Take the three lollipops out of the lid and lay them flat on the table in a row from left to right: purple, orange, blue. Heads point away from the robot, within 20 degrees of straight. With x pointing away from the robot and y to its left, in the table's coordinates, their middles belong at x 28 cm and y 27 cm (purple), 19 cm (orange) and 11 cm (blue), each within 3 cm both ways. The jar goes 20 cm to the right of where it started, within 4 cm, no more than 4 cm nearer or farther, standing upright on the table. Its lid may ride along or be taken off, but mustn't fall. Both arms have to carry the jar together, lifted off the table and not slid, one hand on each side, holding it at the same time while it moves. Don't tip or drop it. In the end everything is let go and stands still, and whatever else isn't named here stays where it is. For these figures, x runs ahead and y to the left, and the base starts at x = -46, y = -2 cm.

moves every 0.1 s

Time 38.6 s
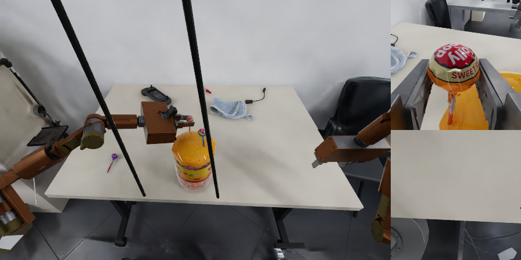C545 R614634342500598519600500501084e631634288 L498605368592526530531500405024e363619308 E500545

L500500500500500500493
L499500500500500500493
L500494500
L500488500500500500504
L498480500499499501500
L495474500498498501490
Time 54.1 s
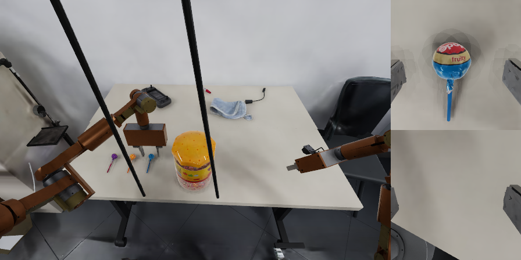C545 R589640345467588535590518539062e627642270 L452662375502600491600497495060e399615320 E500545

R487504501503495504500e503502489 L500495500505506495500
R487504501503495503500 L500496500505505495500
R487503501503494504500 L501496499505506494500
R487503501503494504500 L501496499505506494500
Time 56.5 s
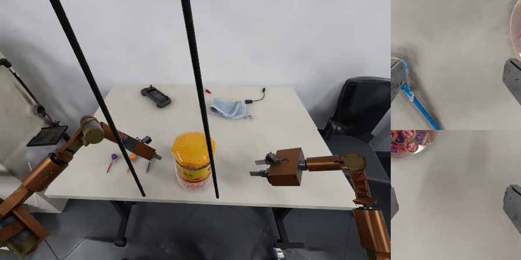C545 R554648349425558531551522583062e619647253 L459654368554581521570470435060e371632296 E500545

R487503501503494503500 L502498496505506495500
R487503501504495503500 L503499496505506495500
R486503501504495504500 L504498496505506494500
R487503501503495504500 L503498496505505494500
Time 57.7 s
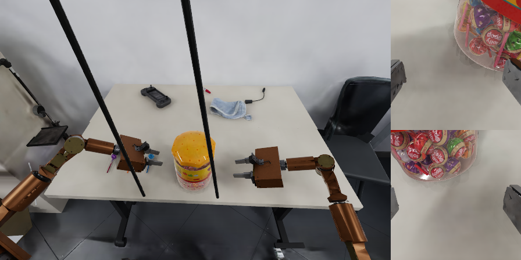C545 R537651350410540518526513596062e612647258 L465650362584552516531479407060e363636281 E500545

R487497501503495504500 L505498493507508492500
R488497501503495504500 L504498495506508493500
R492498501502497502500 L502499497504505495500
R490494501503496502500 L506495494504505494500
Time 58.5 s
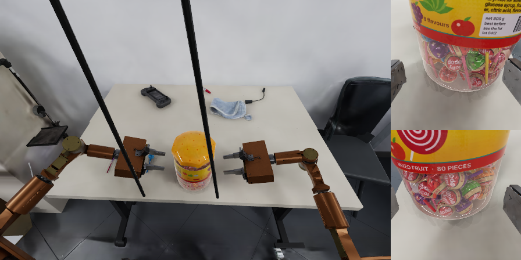C545 R526645351404528506507504600062e607646266 L471645355595530503505495400060e365638278 E500545

R488492501505493505500 L507492491508509492500
R494495501503496503500 L504495495504505495500
R499499500
hold
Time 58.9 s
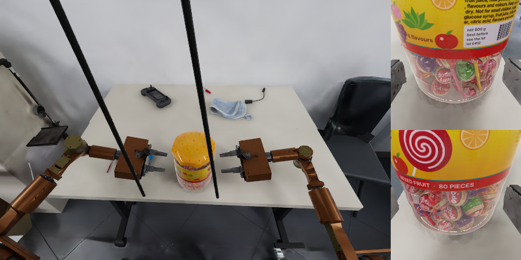C545 R524643352403524502502501600062e606645269 L472643353597525499499500400060e368639278 E500545

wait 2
R495497501 L505497500
R491493501 L511494500
R489492501 L513492500
R489492501 L514491499
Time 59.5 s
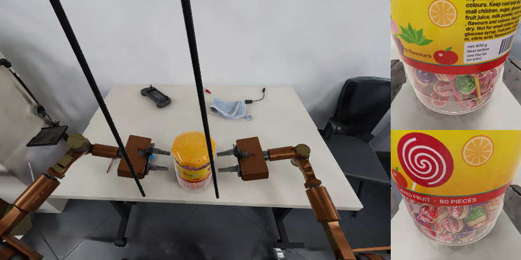C545 R521641352403524501501501600062e604645270 L476641353597525498498500400060e370639280 E500545

R490492501 L513492499
R491493501 L512493500
R492494501 L510495500
R493495501 L508495500
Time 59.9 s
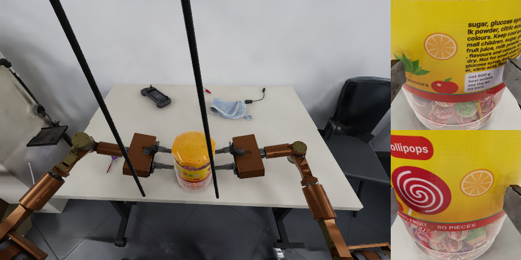C545 R517638352403524501501501600062e602645272 L481638353597525498498500400060e372639281 E500545

R495496500 L506496500
R496497500 L505497500500499500500
R498498500 L502499500
hold
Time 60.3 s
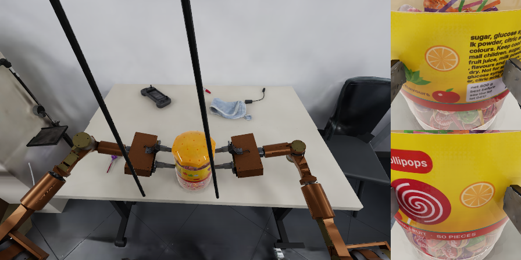C545 R516638352403525501502501600062e601645272 L482637353597525499499500400060e373639281 E500545

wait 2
R498499500 L502499500
R497498500 L503498500
R498496500 L502495500
R499495500 L502493500
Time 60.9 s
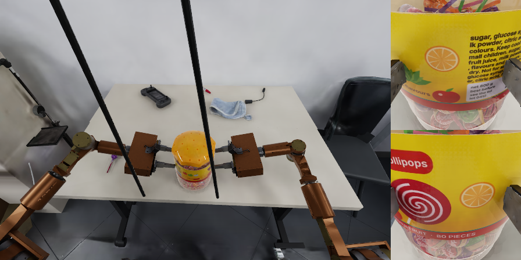C545 R516637352403526502502501600062e601645273 L482637353596526500499501400060e373639282 E500545

R499491500 L501490500
R499487500 L501485499
R499486500 L501483500
R499486500 L502483500
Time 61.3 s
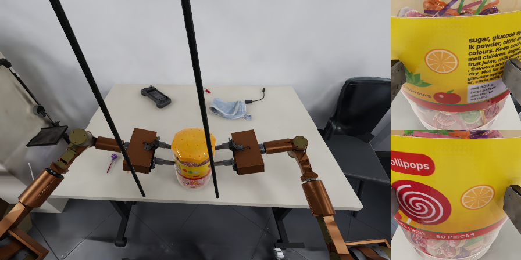C545 R516633352403526502502501600062e601644274 L482632353596527500499500400060e372638284 E500545

R499488500 L502486499
R499490500 L501489499
R499494500 L501494500
R499498500 L502497500
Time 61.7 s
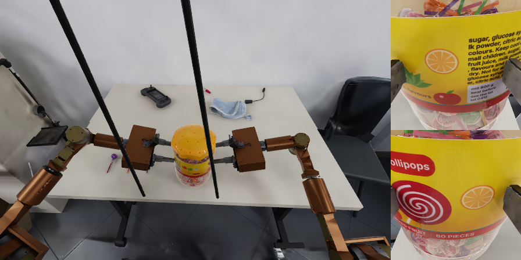C545 R516630353403526502502501600062e600644275 L482629353596527500500500400060e372638285 E500545

L502497499
L501497499
L501498500
L502498500
L502497499
L501498499
L501498499
R503498499 L506497499
R507498499 L510498499
R510499500 L513498499
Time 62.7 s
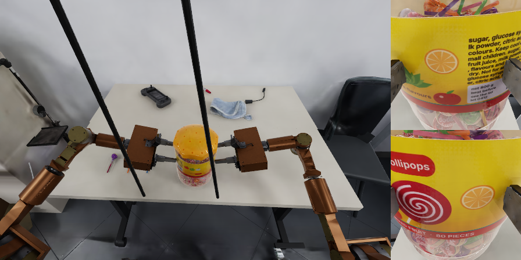C545 R518630353403526502502501600062e602644275 L484629353596527500500500400060e374638285 E500545

R512499500 L514498500
R513498500 L515497500
R513498499 L516497499
R513499499 L515498499
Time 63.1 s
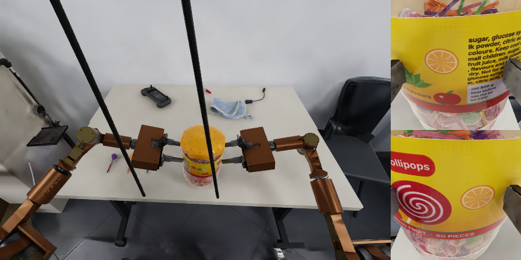C545 R524630352403526502502501600062e605644275 L490629353596527500500500400060e378638286 E500545

R512499500 L515498499
R512498500 L515497499
R513499499 L515498499
R512499499 L516498499
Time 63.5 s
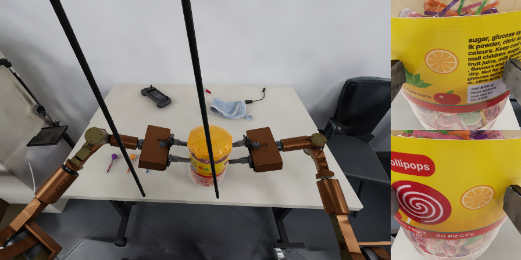C545 R530630352403526502502501600062e608644274 L496629353596527500500500400060e382638288 E500545

R512498500 L515497499
R512498500 L515497500
R512498499 L516498499
R513499499 L516498499
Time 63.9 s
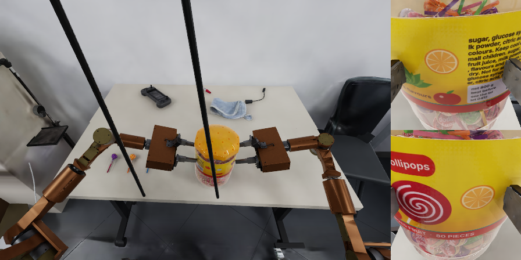C545 R536630352403526502502501600062e612644274 L502629353596527500499501400060e386638289 E500545

R512499499 L515497499
R512498500 L515497499
R513498500 L515498500
R513498499 L516498500e504496508
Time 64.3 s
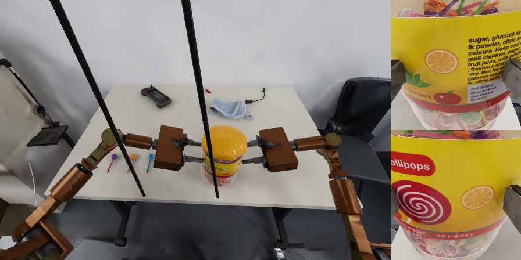C545 R542630352403526502502501600062e615643274 L508629353596527500499501400060e390638290 E500545

R512499499 L515497499e502495509
R512499499 L514497499
R512498499 L515498499
R512498500 L516498499
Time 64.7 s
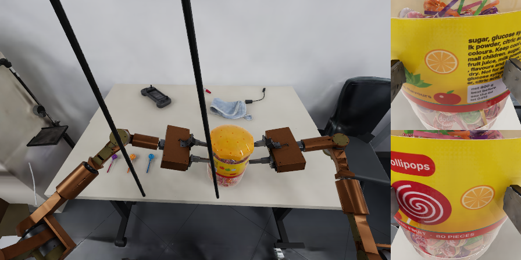C545 R547630352403526502502501600062e618643273 L513629353596527500499501400060e391637292 E500545

R512499500 L515498500
R512499499 L515497500e503495510
R512498499 L516497499e502494511
R513498499 L515497499
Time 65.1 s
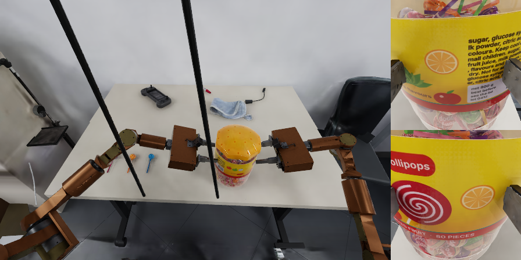C545 R553630352403526502503501600062e622642273 L519629353596527500499501400060e394635295 E500545

R512498499 L515497499
R512498499 L515498499
R512499499 L516498500e504494509
R512499499 L516497500e503493511
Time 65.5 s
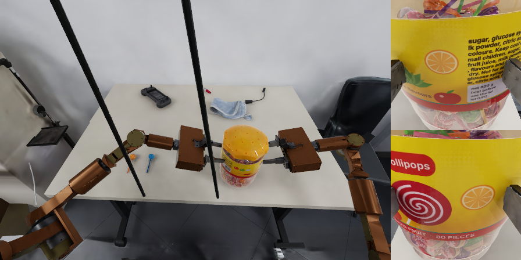C545 R558630352403526502503501600062e625642273 L525630353596527499499501400060e396634297 E500545

R512498500 L514497500
R511501500 L513502499
R510505499 L512506499
R509506499 L511508499e501496506
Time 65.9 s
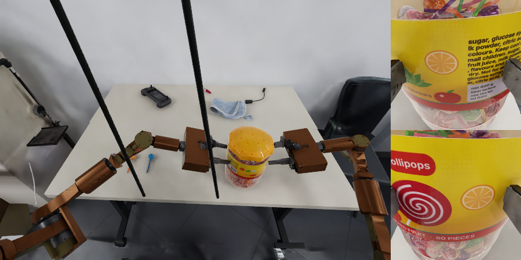C545 R564632352403526502503502600062e627641272 L530632353596527499499501400060e399633298 E500545

R508505499 L510506499e498495508
R504502499 L505502500
L502498500
R499504499 L501502500
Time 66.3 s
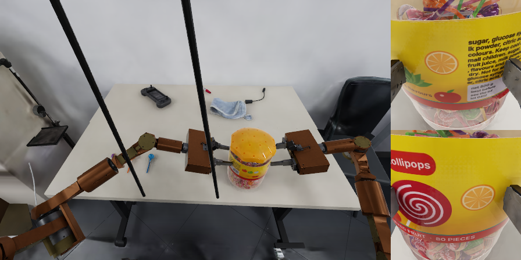C545 R566633352403525502503502600062e628641271 L532634353596526499499500400060e398632300 E500545

R500508499 L502508500
R500507499 L502507500e495497505
R500505500 L501504499e493496507
R500504500 L499503500
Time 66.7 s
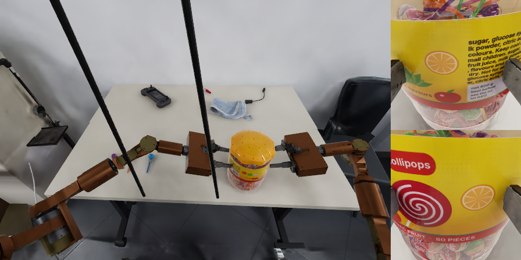C545 R566636352403525502503502600062e628642270 L532637352597526499499500400060e397631301 E500545

R500503499 L500501500
R502501499501500499507 L499500500499500500508
R504500500500500499507 L497499500499500500508
R507496500500500500518e499499503 L493495500500500500518
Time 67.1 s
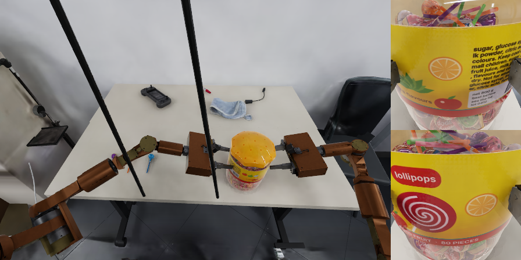C545 R566636351403525502502501600075e629642270 L532635351597525499499499400074e396631301 E500545

R510493500500500500516e501499503 L489493500500500500516e486497505
R516488500 L483490500e481496505
R522486500 L478487501
R521486500 L479487501
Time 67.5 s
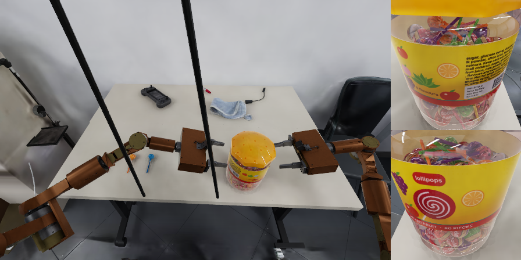C545 R573631351403524502502501600084e631640272 L525630352597524499499500400084e390630303 E500545

R519487500 L480488501
R511493500 L489493500
R502498500 L497499500
hold
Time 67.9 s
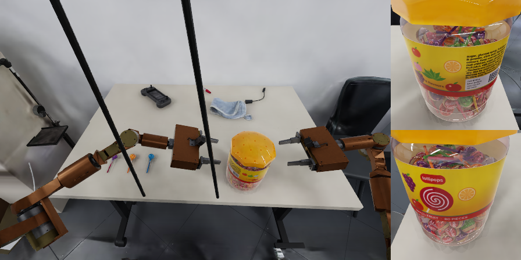C545 R578628352403525502502501600084e634639273 L521627353597524500499500400084e385629303 E500545

hold
hold
hold
hold
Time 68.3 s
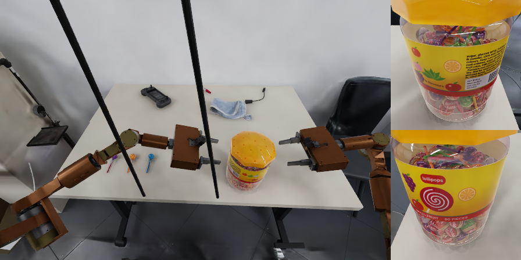C545 R578628351403525502502501600084e634639273 L521627352597524499499500400084e385629303 E500545

hold
hold
hold
hold
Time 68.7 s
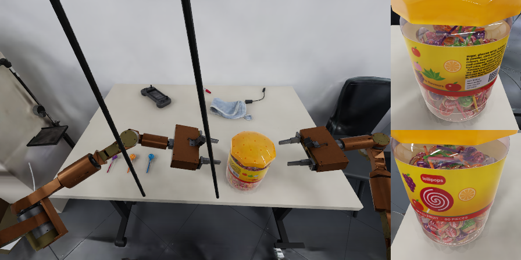C545 R578628351403525502502501600084e634639273 L521627352597524499499500400084e385629303 E500545

hold
hold
hold
hold
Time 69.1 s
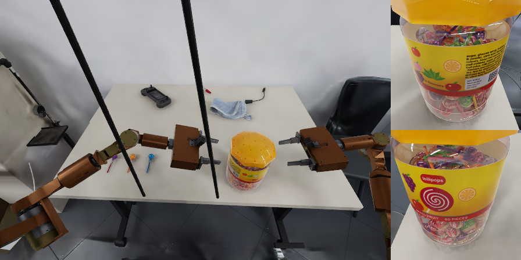C545 R578628351403525502502501600084e634639273 L521627352597524499499500400084e385629303 E500545

done
